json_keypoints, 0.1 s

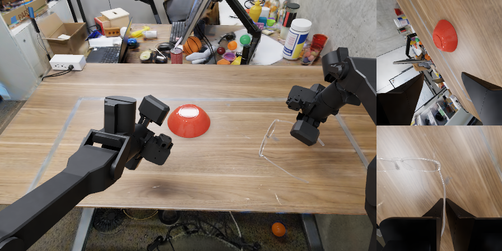R 495 -278 139, 29 16 -94, 84 -52 17, 2. L 442 141 187, 84 -22 -50, -35 49 -80, 61. Camera 21 38 641, 68 1 -73, 1 -100 0
{"right": {"points": [460.3, -296.4, 252.7, 486.1, -271.9, 137.5, 504.7, -283.3, 141.4]}, "left": {"points": [341.2, 167.6, 247.6, 427.2, 161.3, 154.8, 455.9, 121.6, 219.6]}}

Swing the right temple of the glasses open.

{"right": {"points": [466.3, -322.0, 239.2, 495.1, -298.8, 124.6, 508.5, -313.5, 126.7]}, "left": {"points": [335.3, 177.9, 253.1, 418.7, 176.3, 157.6, 450.8, 136.3, 221.4]}}
